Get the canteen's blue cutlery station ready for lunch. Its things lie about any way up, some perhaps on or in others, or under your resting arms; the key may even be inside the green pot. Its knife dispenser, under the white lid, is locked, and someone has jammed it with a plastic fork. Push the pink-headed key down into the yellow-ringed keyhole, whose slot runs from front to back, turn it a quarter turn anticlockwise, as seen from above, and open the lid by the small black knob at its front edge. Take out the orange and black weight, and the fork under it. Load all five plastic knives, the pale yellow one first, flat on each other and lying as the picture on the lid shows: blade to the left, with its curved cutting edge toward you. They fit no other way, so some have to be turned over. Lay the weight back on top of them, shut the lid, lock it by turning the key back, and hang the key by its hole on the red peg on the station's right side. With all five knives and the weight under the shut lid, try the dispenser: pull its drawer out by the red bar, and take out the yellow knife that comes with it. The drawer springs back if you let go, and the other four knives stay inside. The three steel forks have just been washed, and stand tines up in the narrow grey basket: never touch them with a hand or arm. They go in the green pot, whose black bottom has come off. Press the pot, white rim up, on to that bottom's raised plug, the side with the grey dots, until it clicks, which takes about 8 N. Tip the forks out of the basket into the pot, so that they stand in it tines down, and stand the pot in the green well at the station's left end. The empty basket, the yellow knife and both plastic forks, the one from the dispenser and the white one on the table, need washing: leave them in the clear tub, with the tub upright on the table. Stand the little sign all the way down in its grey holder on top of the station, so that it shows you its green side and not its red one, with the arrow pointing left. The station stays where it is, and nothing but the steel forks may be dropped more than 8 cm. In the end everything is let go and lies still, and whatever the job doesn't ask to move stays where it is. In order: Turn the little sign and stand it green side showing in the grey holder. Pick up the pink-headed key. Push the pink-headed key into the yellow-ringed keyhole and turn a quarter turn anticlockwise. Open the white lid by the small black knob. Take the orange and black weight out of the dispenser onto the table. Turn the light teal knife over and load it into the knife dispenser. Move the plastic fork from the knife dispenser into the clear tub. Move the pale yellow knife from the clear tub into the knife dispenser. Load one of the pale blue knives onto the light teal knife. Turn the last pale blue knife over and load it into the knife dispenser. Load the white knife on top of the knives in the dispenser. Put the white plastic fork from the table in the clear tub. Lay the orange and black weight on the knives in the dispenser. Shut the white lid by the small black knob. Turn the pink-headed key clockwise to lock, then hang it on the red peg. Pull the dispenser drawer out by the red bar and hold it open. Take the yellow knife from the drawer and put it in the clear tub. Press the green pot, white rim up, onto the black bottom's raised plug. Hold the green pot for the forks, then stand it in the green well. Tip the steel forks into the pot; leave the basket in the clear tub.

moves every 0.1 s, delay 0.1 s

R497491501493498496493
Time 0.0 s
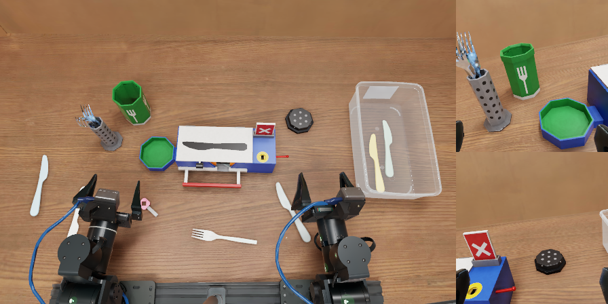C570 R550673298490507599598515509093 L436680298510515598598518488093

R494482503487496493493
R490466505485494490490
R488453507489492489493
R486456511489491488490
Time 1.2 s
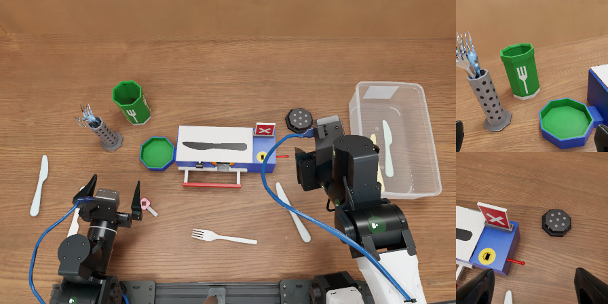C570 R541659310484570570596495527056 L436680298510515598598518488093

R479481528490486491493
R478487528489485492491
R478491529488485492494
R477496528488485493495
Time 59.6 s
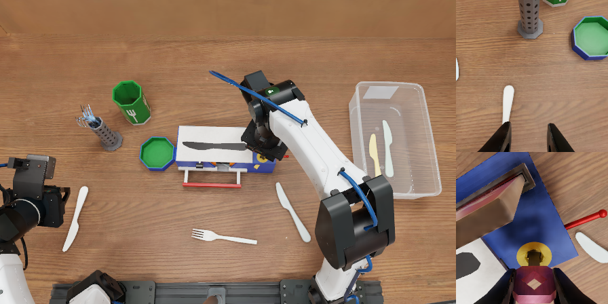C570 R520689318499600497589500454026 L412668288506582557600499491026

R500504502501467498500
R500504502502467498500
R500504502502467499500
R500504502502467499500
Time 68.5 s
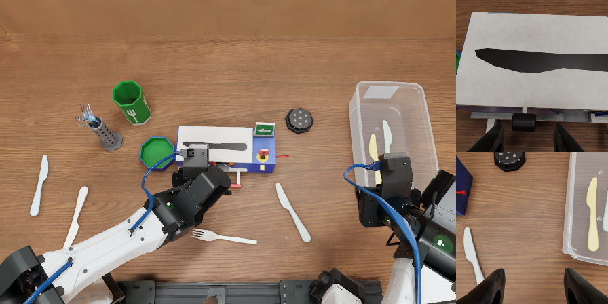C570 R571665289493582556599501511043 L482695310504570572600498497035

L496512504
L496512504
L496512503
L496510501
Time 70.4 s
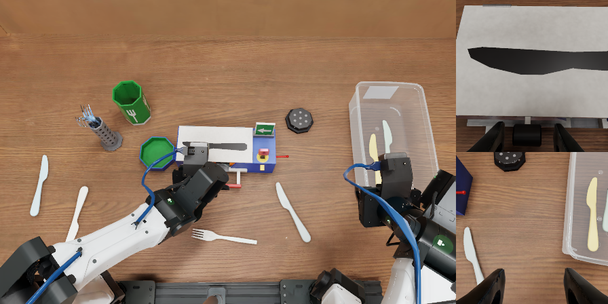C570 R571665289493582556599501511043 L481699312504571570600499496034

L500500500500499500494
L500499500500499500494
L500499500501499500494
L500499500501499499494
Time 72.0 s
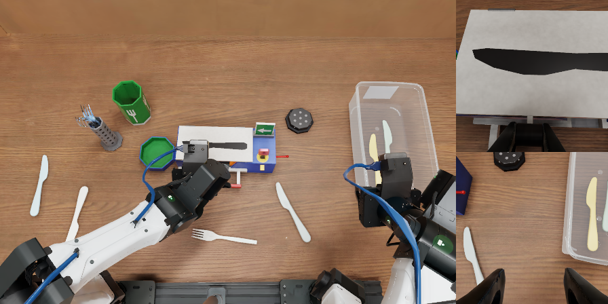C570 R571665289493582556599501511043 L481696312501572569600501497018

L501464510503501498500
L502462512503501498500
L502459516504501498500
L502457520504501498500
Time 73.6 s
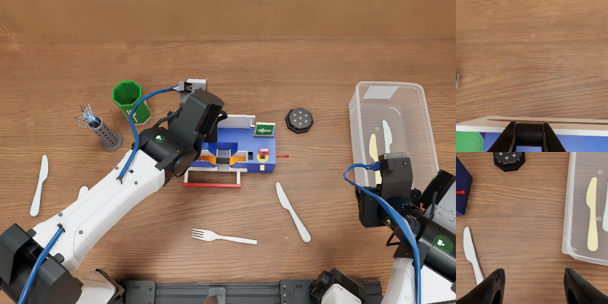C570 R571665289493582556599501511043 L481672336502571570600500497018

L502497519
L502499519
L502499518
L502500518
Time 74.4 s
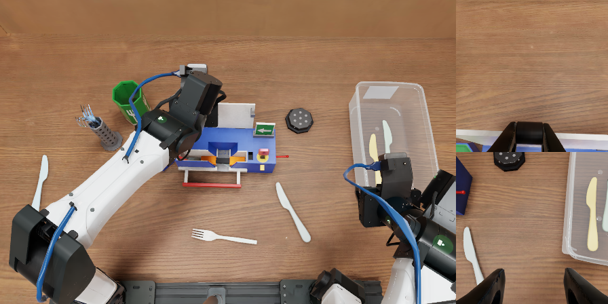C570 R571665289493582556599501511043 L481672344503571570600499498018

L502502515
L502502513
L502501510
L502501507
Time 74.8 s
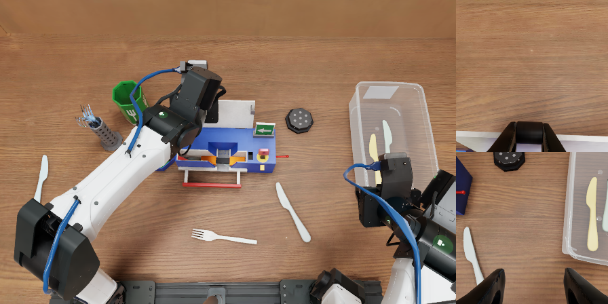C570 R571665289493582556599501511043 L481672347503571570600498498018

L501501506
L501500506
L501500505
L501499503
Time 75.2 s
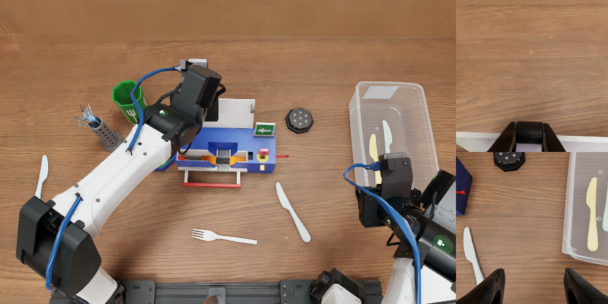C570 R571665289493582556599501511043 L481673348503571570600498498018

L501499501
hold
hold
L501498500
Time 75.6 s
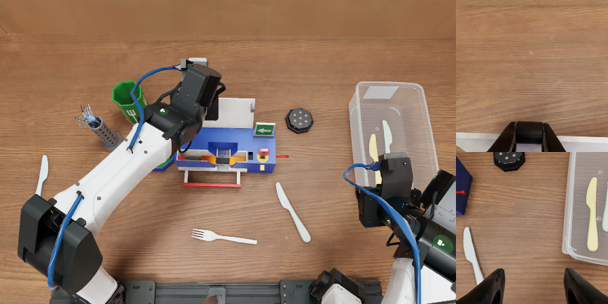C570 R571665289493582556599501511043 L481673349503571570600499497018

L501498500
hold
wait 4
L501498500501500500518
L501498500501500500518
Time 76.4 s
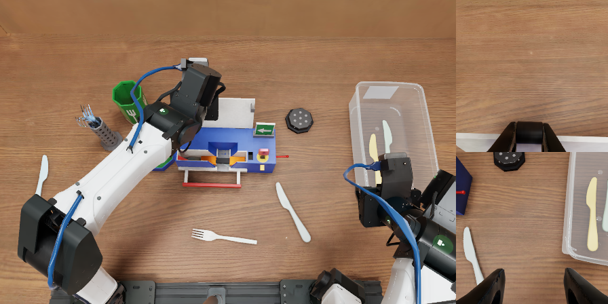C570 R571665289493582556599501511043 L482673349503571570600499496022

L500499500501499500510
hold
hold
hold
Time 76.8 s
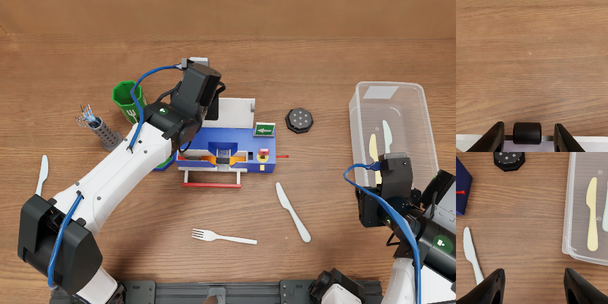C570 R571665289493582556599501511043 L482673349504571570600499496036

L498490489500499500500
L498481478499500500500
L499477474498505501500
L503472474499510501500
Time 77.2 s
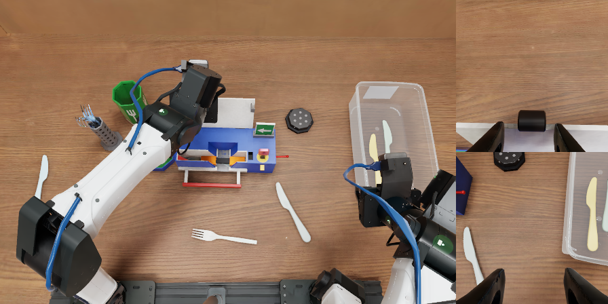C570 R571665289493582556599501511043 L481673346502573568600501495036

L506476479499516502500
L509483482497522504500
L512489483496525505500
L512492483495527506500
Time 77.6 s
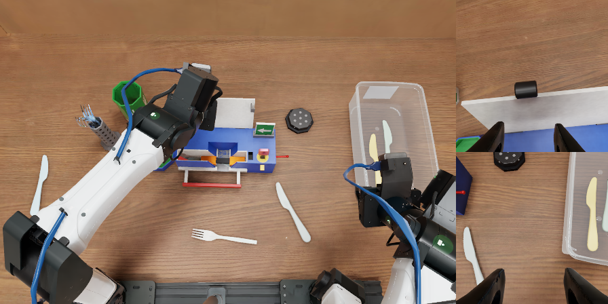C570 R571665289493582556599501511043 L481669341507576565599504485036

L512493483495528505500
L510493484496528505500
L509496485496528505500
L508498485495527505500
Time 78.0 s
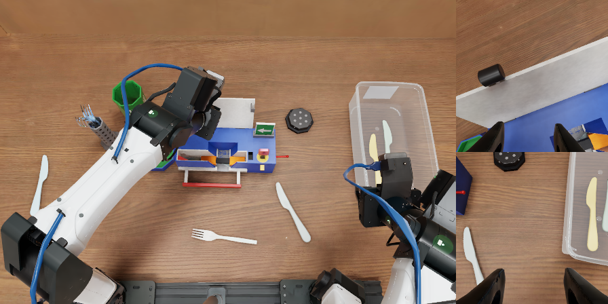C570 R571665289493582556599501511043 L485671335517582554590510457036

L508499485495527505500
L509503486494527505500
L509508487493528506500
L509513487493528506500
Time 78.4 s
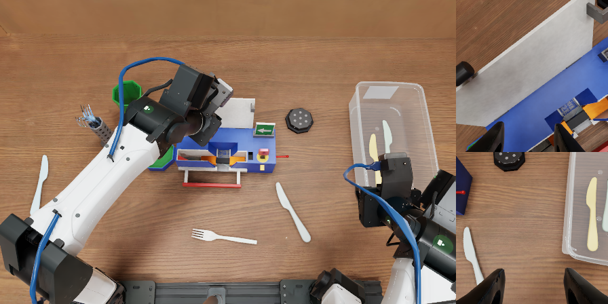C570 R571665289493582556599501511043 L487671331524587543575512435036

L509514487493527506500
L509513486493527506500
L509513487493527506500
L509514486493528506500
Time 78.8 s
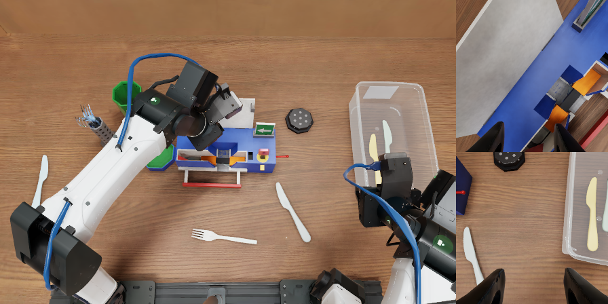C570 R571665289493582556599501511043 L489675327526592529555511417036

L510515486493528505500
L511516485493528505500
L511517485492528505500
L511519484492528505500
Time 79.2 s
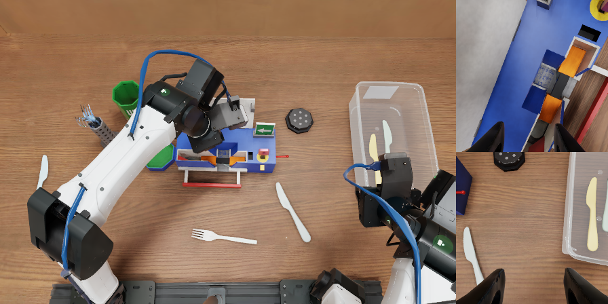C570 R571665289493582556599501511043 L489680323523596515532507405036

L513521484493527504500
L512521484493525504500
L510516487494519502500
L507514490496513500500
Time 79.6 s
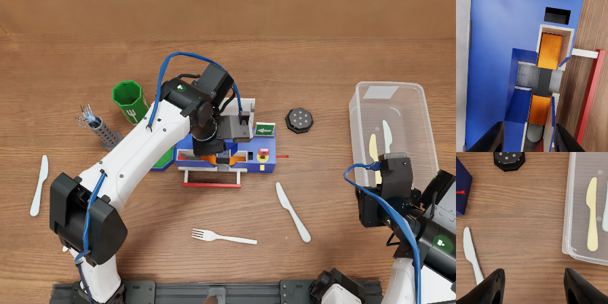C570 R571665289493582556599501511043 L491687320519598503508502400036

L506512492497508499500
L505513492497506498500
L504516490496504499500
L502519487495503500500
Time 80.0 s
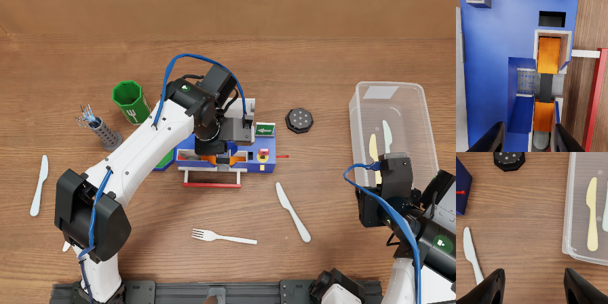C570 R571665289493582556599501511043 L492689321519598503501503400036

L501520487494503500500
L501519487494503500500
L501518487494503500500
L501516487494503500500
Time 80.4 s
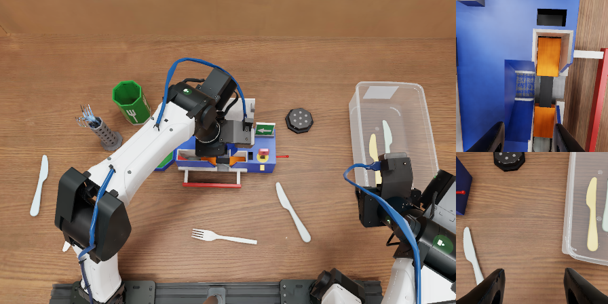C570 R571665289493582556599501511043 L493691321519598503500503400036

L501514487494502500500
L502512488495502500500
L501512488495502500500
L501512488494502500500
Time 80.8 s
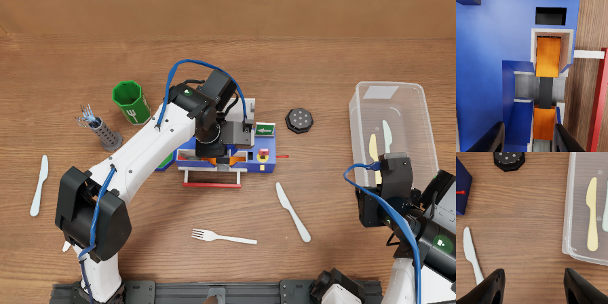C570 R571665289493582556599501511043 L493692321519598503499503400036

L501511487494502500500
L502508490495501500500
L501505492497501500500
L500503495
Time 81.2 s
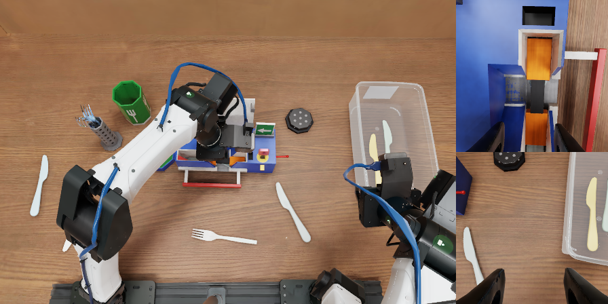C570 R571665289493582556599501511043 L493694319519598499498500400036

L499501498
hold
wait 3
L501510500
L501519500
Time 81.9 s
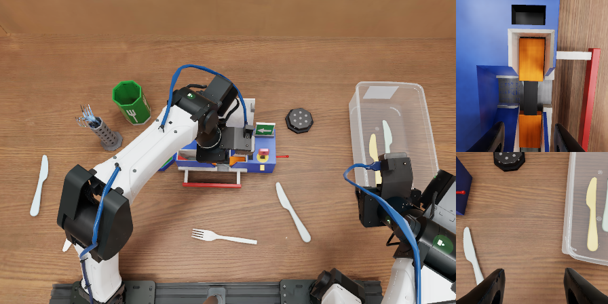C570 R571665289493582556599501511043 L493695318519598498498498400036

L501520498
L500519497
L501517499
L501516499499500501500
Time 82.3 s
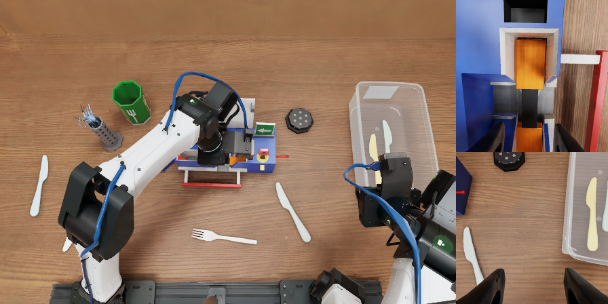C570 R571665289493582556599501511043 L493700317520598498497499400036

L500514499
L501513499
L500512500
L500512499
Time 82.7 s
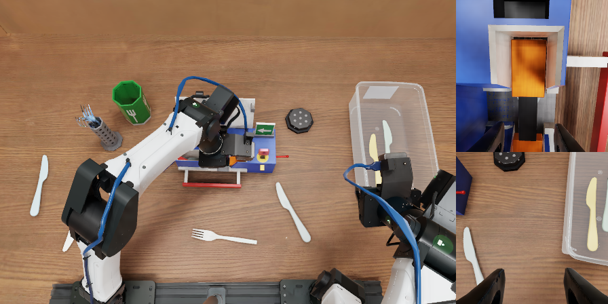C570 R571665289493582556599501511043 L494705317519598497497498400036

L500512499
L500511499
L500508500
L500505500
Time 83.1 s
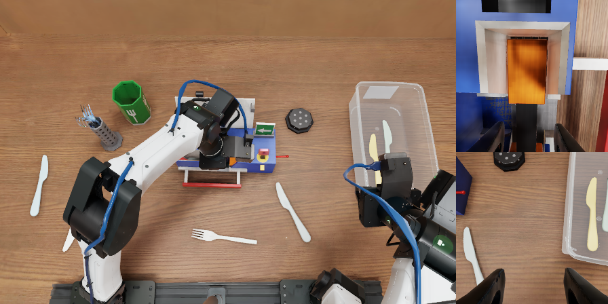C570 R571665289493582556599501511043 L493707317519598497497498400036

L500503500
L500503500
L500503500
L500503500
L500502500
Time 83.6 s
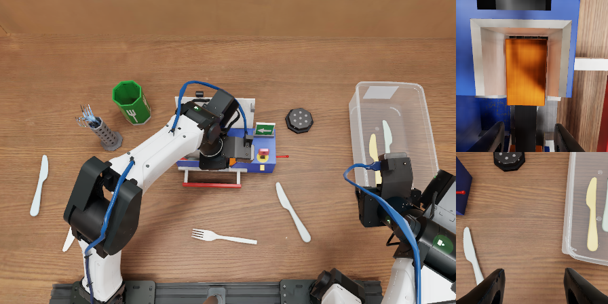C570 R571665289493582556599501511043 L493708317519598497497498400036

hold
hold
L500501500500500501495
L500501501500500501495
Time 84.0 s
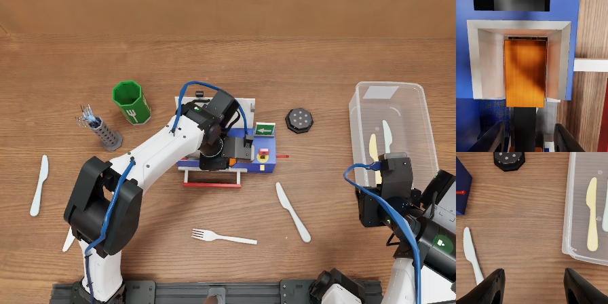C570 R571665289493582556599501511043 L494708317519598497497498400035

L500500501501499501490
L499499502501499500490
L499498502501499500490
L499498501501499500490
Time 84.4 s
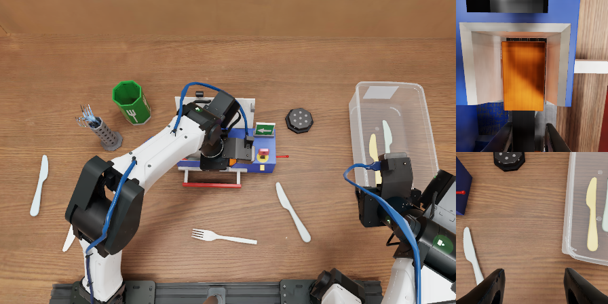C570 R571665289493582556599501511043 L494709317519598497497498400021

L499498501500499500490
L499498500500499500492
L499498499500500500493
L499498499500500500495
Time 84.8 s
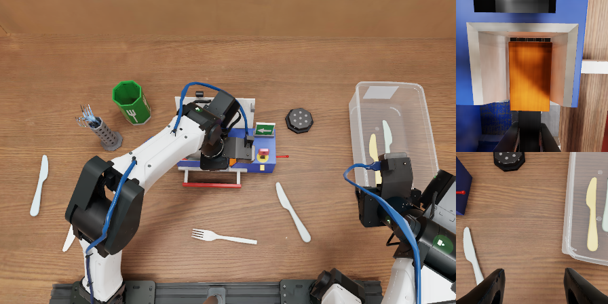C570 R571665289493582556599501511043 L494709317518598498497498400014

L499498499500500500495
L500488499500500500505
L500477500
L501466501
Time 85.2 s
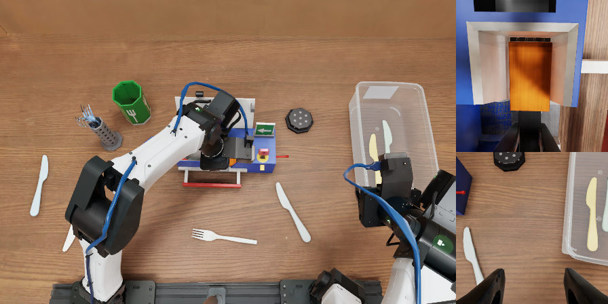C570 R571665289493582556599501511043 L494709317518598498497498400014

L504459501
L506455501501500496500
L508452501501500494500
L506452501502500493500
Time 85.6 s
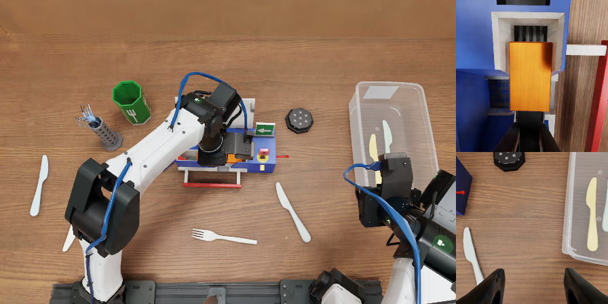C570 R571665289493582556599501511043 L492701317513599496498496400014

L504454499503500493500
L491466494503501493500
L480477495505501492500
L469489492505501494500
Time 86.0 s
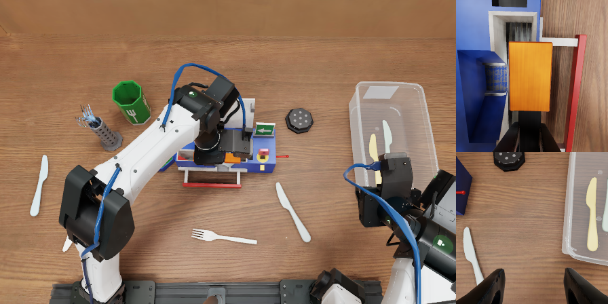C570 R571665289493582556599501511043 L490694314514599494498494400014

L463497491504501496500
L463500489503502496500
L464500489504502496500
L475496494504503496500
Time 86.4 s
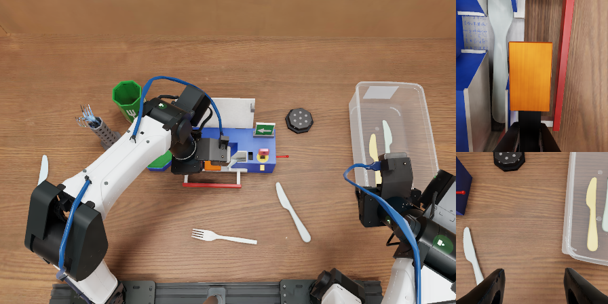C570 R571665289493582556599501511043 L477696309515599494501494400014

L475497494504503496500
L472499493504503496500
L465502489504502496500
L475498494505503496500
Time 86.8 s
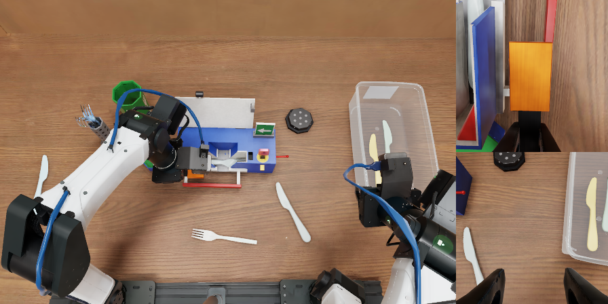C570 R571665289493582556599501511043 L466699305516599494502494400014

L475499494505504496500
L472501493505504496500
L465503490504503497500
L475500494504503497500
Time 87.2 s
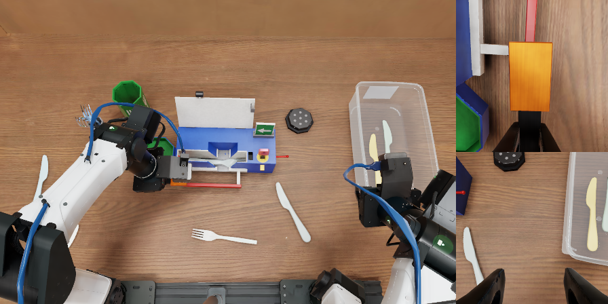C570 R571665289493582556599501511043 L455702300517598495503494400014

L476501495505504497500
L473504494505504497500
L467505491504503497500
L476502495505504497500
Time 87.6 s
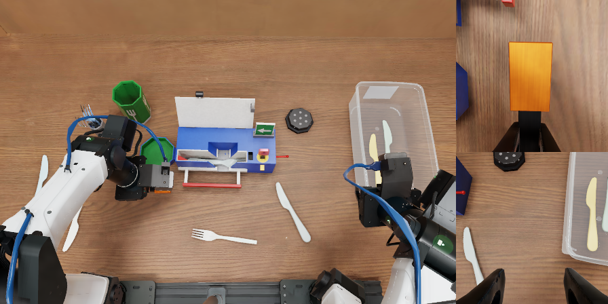C570 R571665289493582556599501511043 L445705296517598495504494400014

L488508500505505497500
L496513503505505498500
L498516502503504498500
L498516501502503498500
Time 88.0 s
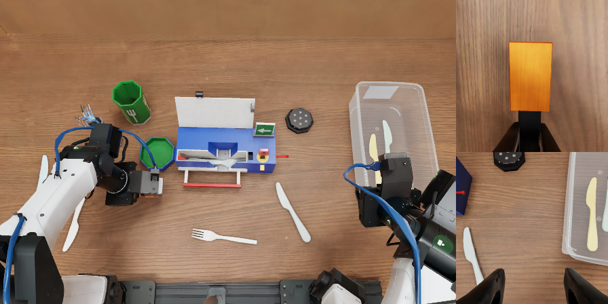C570 R571665289493582556599501511043 L440709295518598497502497400014

L498514501
L499512501
L500510502
L500510502
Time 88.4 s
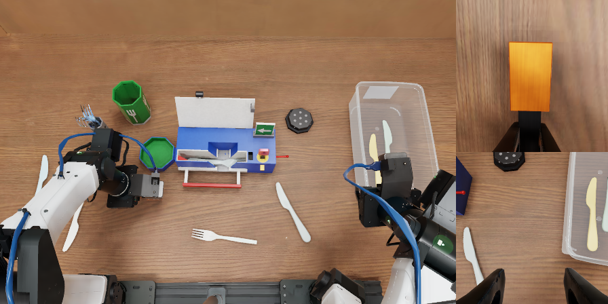C570 R571665289493582556599501511043 L439713295518598498501498400014

L500510501
L500510501
L500509502
L500506502
